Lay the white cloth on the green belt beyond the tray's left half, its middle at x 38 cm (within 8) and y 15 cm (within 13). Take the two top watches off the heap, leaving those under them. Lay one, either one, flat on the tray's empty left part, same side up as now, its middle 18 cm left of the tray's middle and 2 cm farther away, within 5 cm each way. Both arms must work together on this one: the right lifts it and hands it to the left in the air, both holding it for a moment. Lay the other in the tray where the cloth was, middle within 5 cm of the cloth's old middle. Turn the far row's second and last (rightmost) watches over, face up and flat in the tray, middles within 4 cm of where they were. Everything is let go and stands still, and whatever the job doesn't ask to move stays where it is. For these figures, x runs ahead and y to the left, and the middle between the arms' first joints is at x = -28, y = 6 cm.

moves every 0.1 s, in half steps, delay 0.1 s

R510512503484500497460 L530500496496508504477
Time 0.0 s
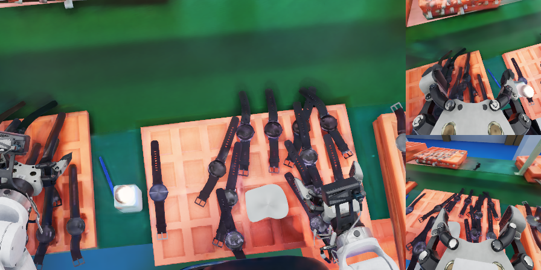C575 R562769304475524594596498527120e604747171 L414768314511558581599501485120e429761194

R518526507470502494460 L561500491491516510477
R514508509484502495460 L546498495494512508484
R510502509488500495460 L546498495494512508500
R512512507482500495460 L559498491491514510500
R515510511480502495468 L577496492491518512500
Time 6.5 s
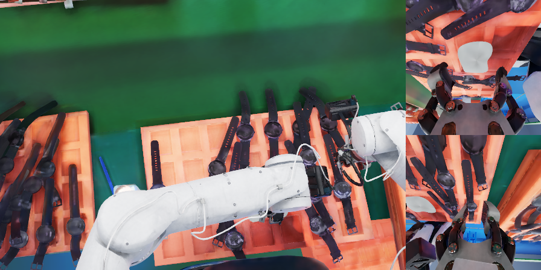C575 R585801311500600500598500519032e630720250 L539808288500600501513501401098e468718266

L500538496
L498526496
L500512498
L500506498
L500502498498500500493
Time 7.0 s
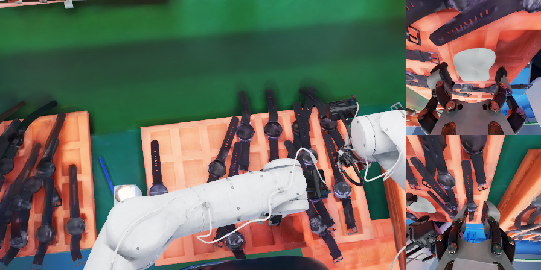C575 R585801311500600500598500519032e630720250 L539813288500600501513501401098e470721264

L500502498498500500493
L500502498500500500486
L500500498500500500486
L500500498500500500486
L500500500500500500486
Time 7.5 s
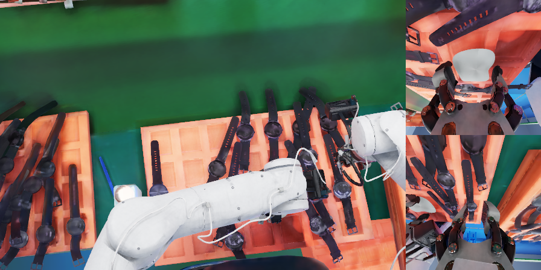C575 R585801311500600500598500519032e630720250 L539813288500600500513500401078e470721264

L500500500500500500486
L498502500500500500486
L498502500500500500486
L498502500500500500493
L498502500500500500493
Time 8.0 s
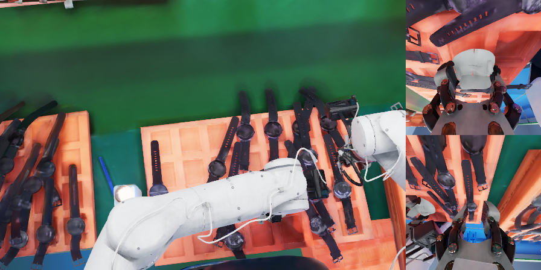C575 R585801311500600500598500519032e630720250 L539813288500600500513500401075e470721264

L498502500500500502493
hold
L498494500
L498484500
L500480500
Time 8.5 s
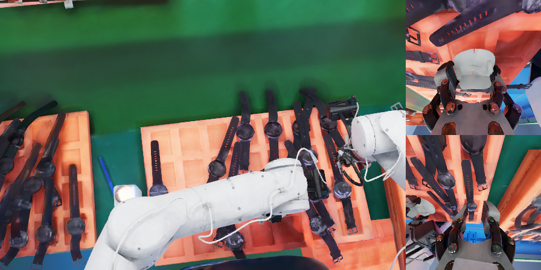C575 R585801311500600500598500519032e630720250 L539812288499600500513500401075e470721264

L502478502
L502480502500500498486
L502480502500500498486
L502484504500500500486e500480508
L502486504500500500486e502478508
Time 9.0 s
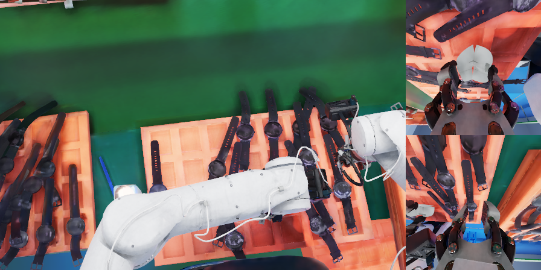C575 R585801311500600500598500519032e630720250 L539808288500600499513499401061e469719266

L502490504502500500486
L502492504502500500486
L502494502502500500486
L502494502502500498486
L500496502500500498486
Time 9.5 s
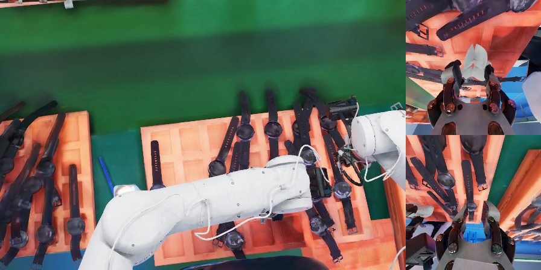C575 R585801311500600500598500519032e630720250 L539806287500600500513500401046e469716266

L498500504500500500486
L500498504500500500486
L502498502500500500486
L504498500500500500486
L504498500500500500486
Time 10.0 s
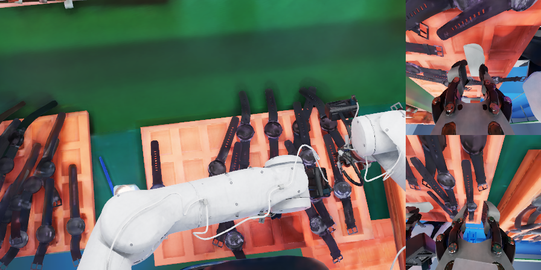C575 R585801311500600500598500519032e630720250 L539807288500600500513500401020e468716267

L502498500500500500489
L500498500500500500494
hold
hold
hold
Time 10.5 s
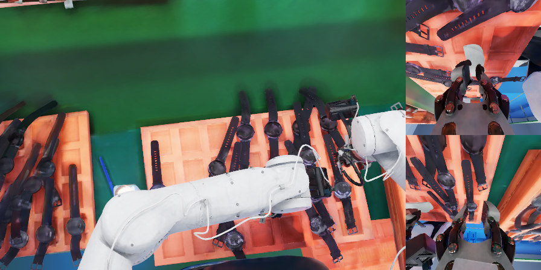C575 R585801311500600500598500519032e630720250 L539806288500600500513500401009e469716267

hold
L499498510
L497496520
L497496518
L499496514
L501496512e508486502
L499496516e508486502
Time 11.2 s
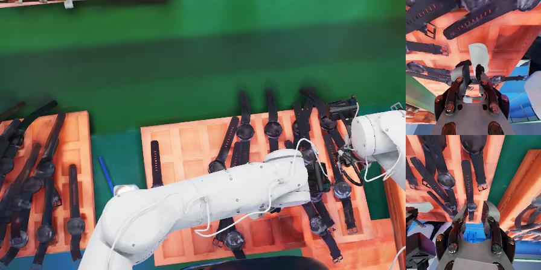C575 R585801311500600500598500519032e630720250 L539805291500600499513499401009e469715267

L497498516
L497496512502500500540
L502490508500500500540
L502492506500500500540
L500496504500500500522
